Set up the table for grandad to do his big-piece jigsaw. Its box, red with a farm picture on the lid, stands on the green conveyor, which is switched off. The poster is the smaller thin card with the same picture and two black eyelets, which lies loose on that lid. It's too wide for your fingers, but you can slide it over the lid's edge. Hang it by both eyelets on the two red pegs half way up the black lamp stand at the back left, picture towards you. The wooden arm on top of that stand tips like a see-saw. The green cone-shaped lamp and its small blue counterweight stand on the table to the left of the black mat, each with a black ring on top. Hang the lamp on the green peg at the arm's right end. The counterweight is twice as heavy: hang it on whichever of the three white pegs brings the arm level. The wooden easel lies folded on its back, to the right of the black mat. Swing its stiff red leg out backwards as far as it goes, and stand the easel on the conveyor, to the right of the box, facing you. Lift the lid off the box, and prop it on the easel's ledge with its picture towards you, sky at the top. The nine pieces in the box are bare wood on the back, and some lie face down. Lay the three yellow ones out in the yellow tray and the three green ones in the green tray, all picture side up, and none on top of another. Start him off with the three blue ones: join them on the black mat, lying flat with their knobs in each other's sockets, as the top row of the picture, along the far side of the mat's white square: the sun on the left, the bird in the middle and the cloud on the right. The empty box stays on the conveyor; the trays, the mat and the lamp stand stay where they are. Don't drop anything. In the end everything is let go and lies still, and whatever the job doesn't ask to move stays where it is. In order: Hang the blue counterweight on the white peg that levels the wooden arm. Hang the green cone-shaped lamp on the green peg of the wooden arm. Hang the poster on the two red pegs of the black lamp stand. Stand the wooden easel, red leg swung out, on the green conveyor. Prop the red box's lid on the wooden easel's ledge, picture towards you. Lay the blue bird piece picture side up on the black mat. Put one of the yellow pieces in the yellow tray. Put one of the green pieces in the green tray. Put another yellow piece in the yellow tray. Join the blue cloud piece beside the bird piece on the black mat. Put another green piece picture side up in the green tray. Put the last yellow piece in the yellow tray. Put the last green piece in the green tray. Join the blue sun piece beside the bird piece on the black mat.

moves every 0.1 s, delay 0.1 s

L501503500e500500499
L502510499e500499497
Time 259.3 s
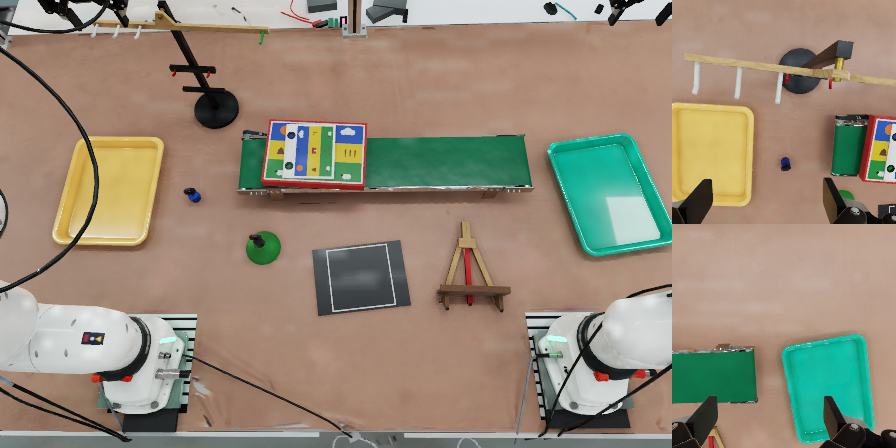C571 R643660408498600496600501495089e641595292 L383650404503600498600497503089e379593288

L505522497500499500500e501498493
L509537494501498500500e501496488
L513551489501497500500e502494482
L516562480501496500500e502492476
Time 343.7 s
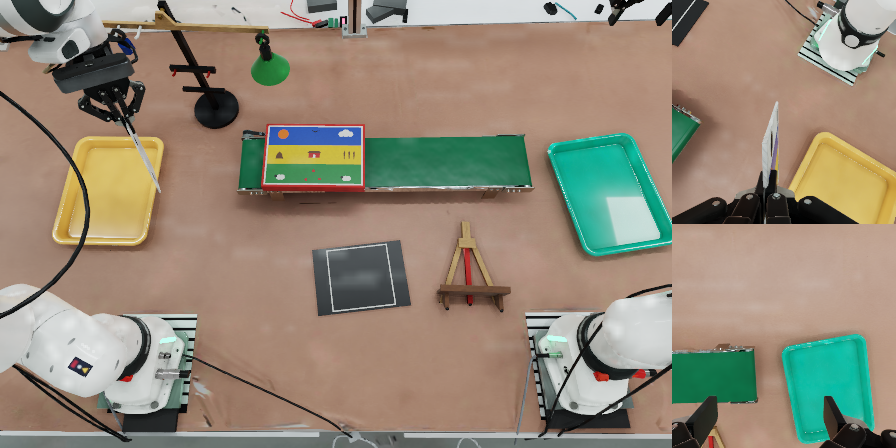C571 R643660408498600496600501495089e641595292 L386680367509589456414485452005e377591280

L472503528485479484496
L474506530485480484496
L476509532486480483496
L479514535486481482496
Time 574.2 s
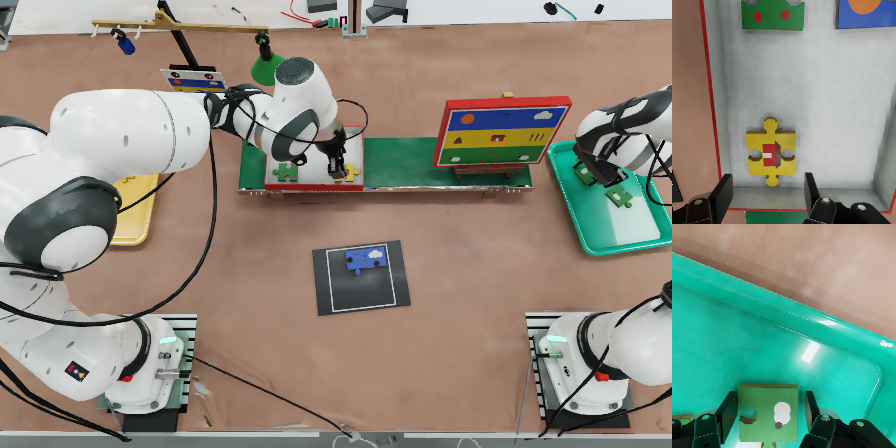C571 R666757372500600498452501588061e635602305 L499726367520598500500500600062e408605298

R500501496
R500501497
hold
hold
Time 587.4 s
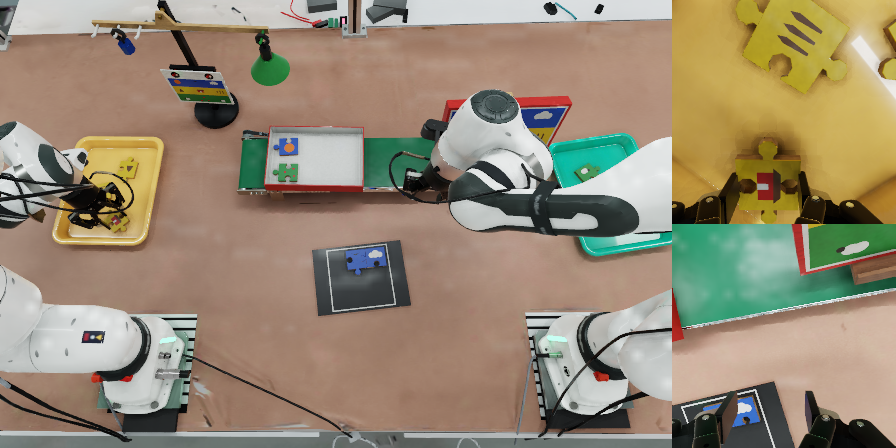C571 R543717342487599501596513476061e627590272 L341754342514598483570503571051e370596295

R452498515496518503500 L494505514504500500490
R451498516496518502500 L494506511
R450498518495519502500 L495506507
R455497516496517501500 L497505504
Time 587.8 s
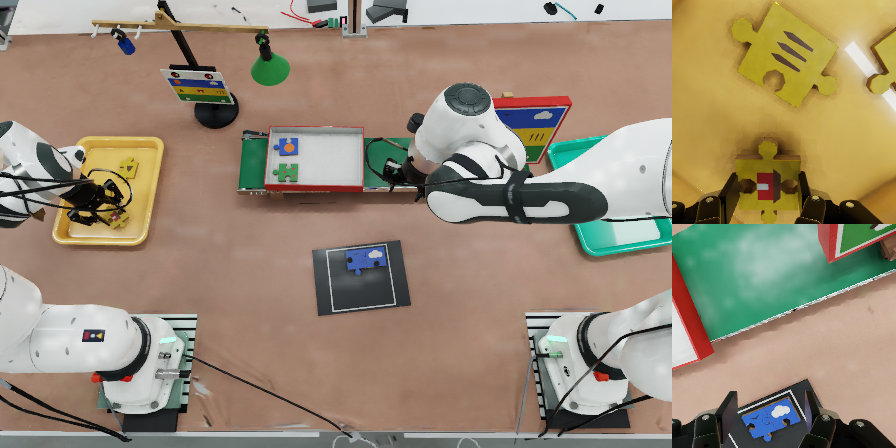C571 R533717345485599501590514459061e621593278 L339755345514598486570500571051e370597296

R452497517496518501500 L499503502500501500514
R450497518495519501500 L500501501500501500511
R456496516495516501500 L501499500500500500511
R454496517495517501500 L501498500500500500508
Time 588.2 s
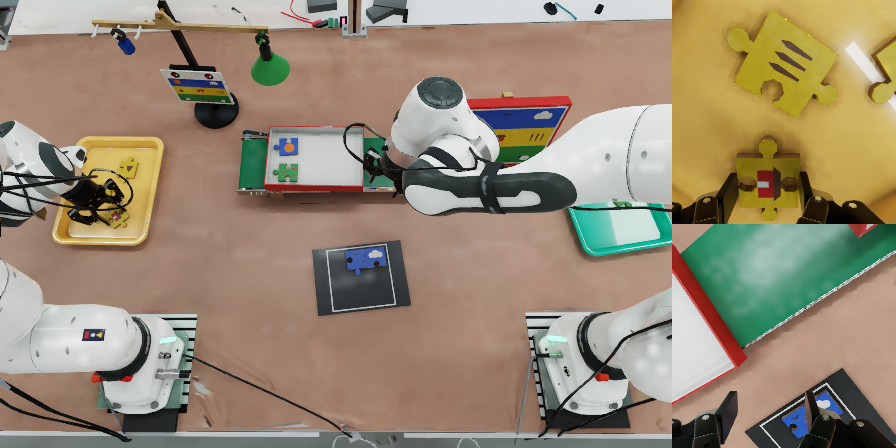C571 R519717349483599502579514440061e614597285 L339756346514598486571500571063e369598298

R453496519495519501500 L501498499
R459496517495517500500 L501498499
R456496518495518500500 L501498499
R453496519495519500500 L501498499
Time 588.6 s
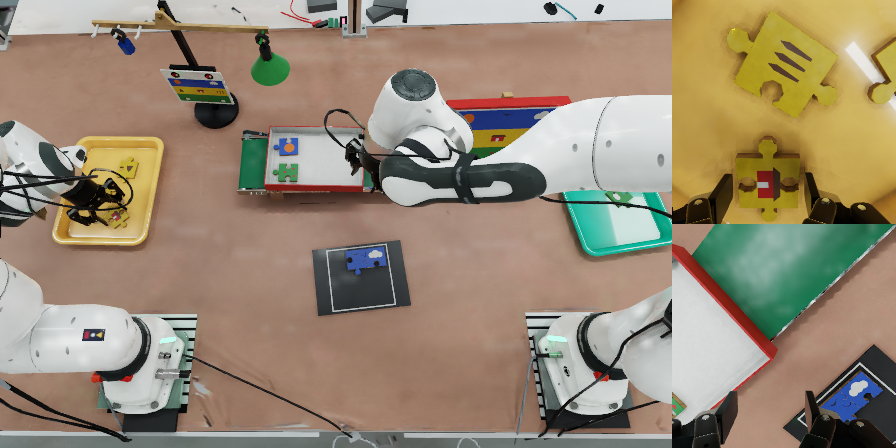C571 R509718353482598501566513426061e608601290 L339756346514598486571500571062e369598298

R458496518495517500500 L501498499
R455496518495518500500 L501498499
R453496520495519501500 L501498499
R458496518496517501500 L501498499
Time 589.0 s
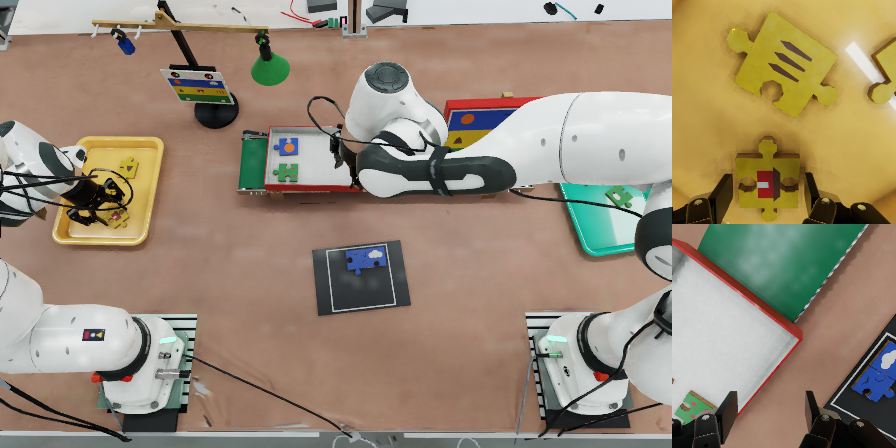C571 R498718357482598501551511414061e601607294 L339756346514598486571500571062e369598298

R455496519496517501500 L501498499
R453496519495519500500 L501498499
R458495518495517500500 L501498499
R454495519495518501500 L501498499
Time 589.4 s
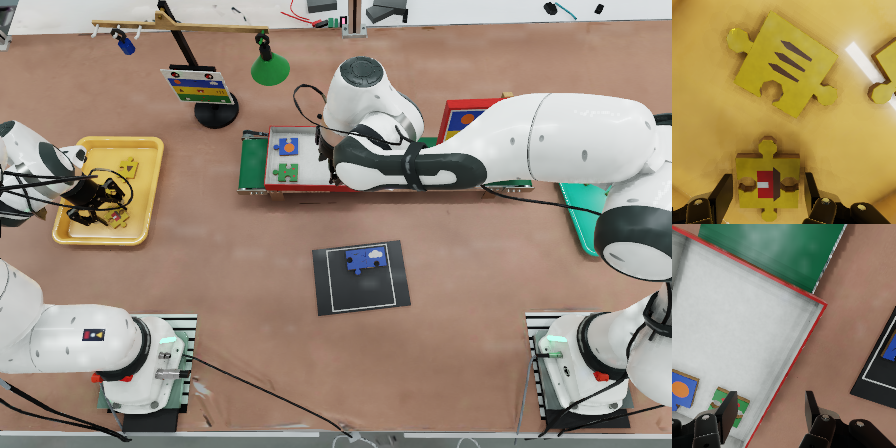C571 R487718361481598502534508406061e594614298 L339756346514598486571500571062e369598298

R452495520495519501500 L501498499
R457495518496517501500 L501498499
R454495519496518501500 L501498499
R453496519495518501500 L501499498
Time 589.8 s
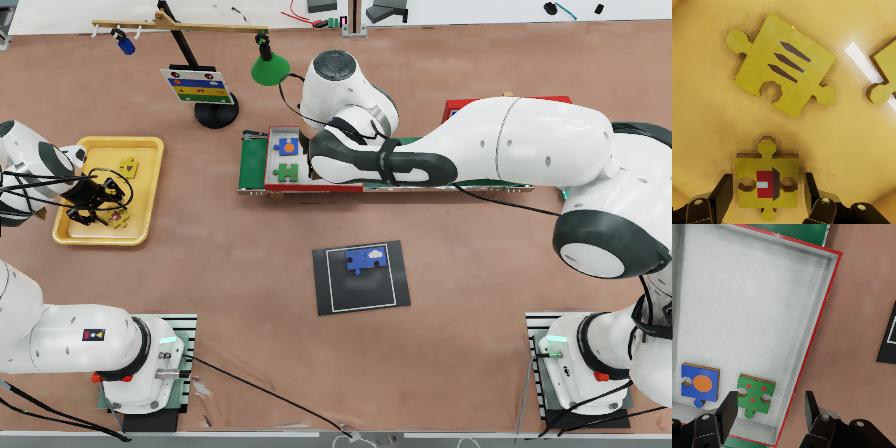C571 R477718364481598503518506402061e587621300 L339756346514598486571500571062e369598298

R456496517495517502500 L501499498
R465505514496512502500 L501500498
R474512511497508502500
R483515507497505502500
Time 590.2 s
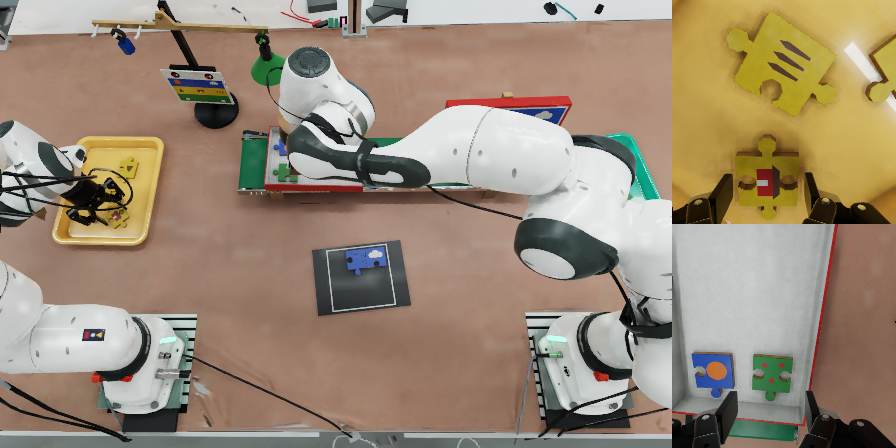C571 R467721368482598504502504400061e580633302 L339756346514598486571500571062e369597297

R488512505497503502500
R489507504497503502500
R489502504497502502500
R489501503497502503500
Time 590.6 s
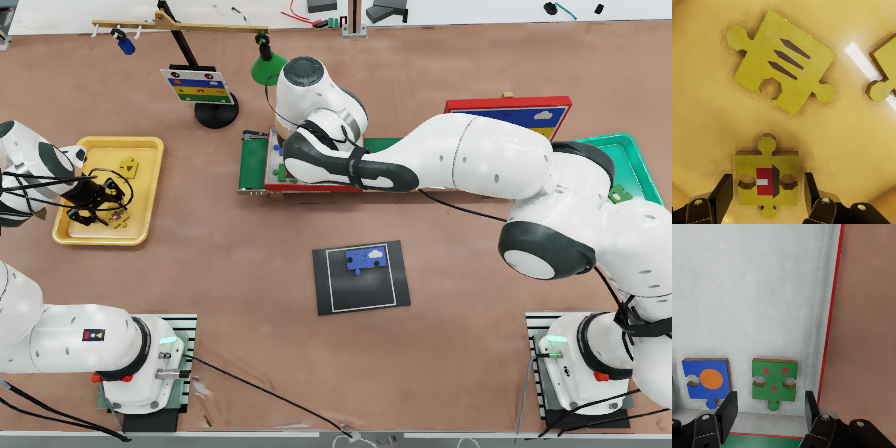C571 R466726369482598504500504400061e577638303 L339756346514598486571500571062e369597297

R490501502497502503500
R491502502497502502500
R490501502497502503500
R490499502498502503500
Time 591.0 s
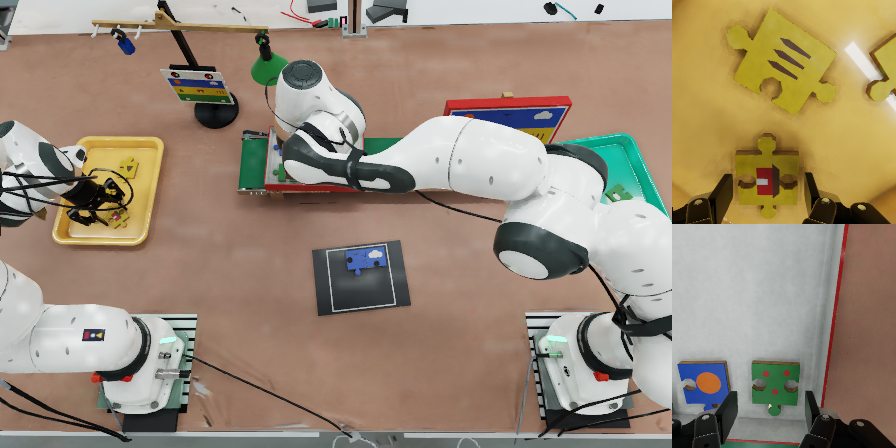C571 R465729369483598504499504400061e576640303 L339756346514598486571500571062e369597297

R491496502498502503500
R491494502498501503500
R491492502498501503500
R491492502498501503500
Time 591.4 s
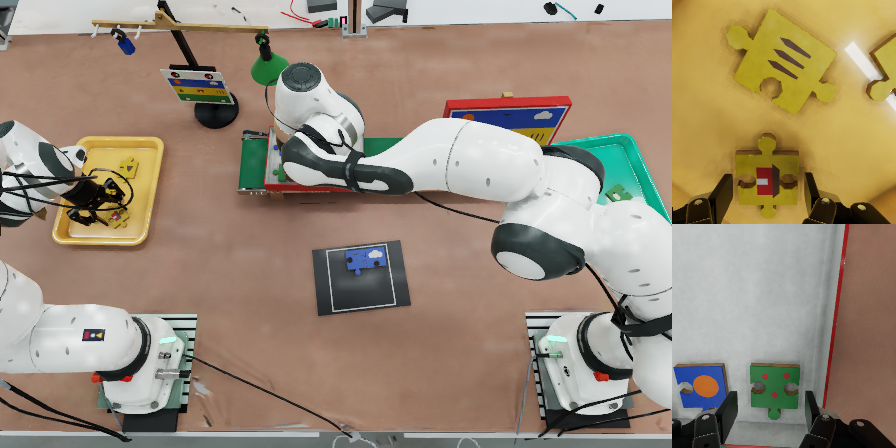C571 R465730369483598504498503400061e576641303 L339756346514598486571500571062e369597297

R491493502498501503500
R493494501497501503500
R496497500497501502500
hold
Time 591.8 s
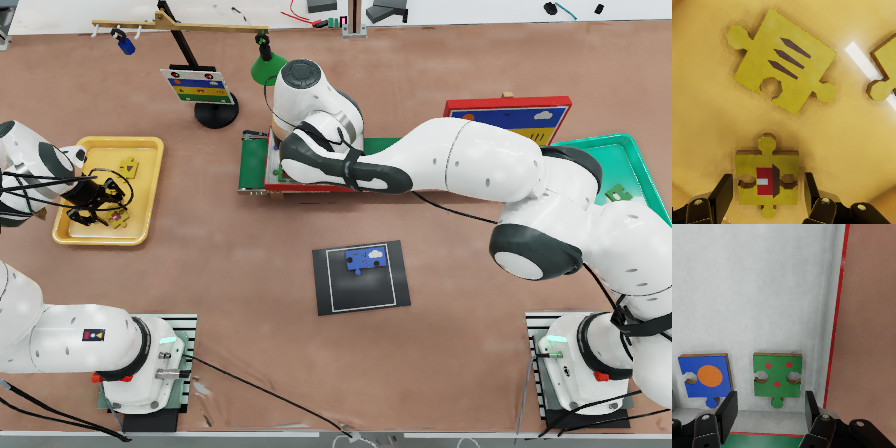C571 R463728370480598503497503400061e576643304 L339756345514598486571500571062e369597297

hold
hold
hold
hold
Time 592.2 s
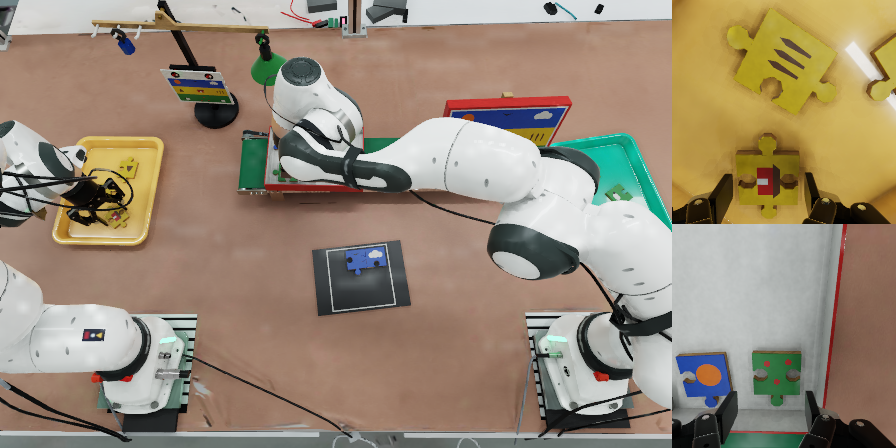C571 R463728370480598502496501400061e575643304 L339756345514598486571500571062e369597297

hold
hold
hold
hold
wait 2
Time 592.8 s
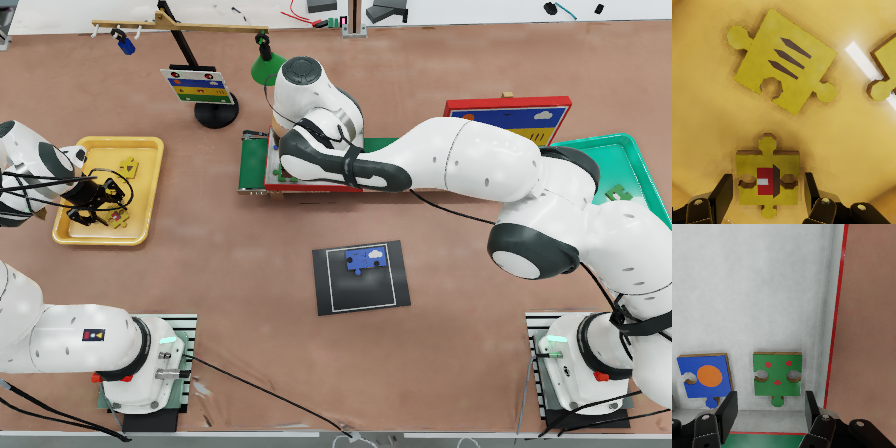C571 R463728370480598502497501400061e575643304 L339756345514598486571500571062e369597297

hold
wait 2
R501507499
R500514498
R500520498
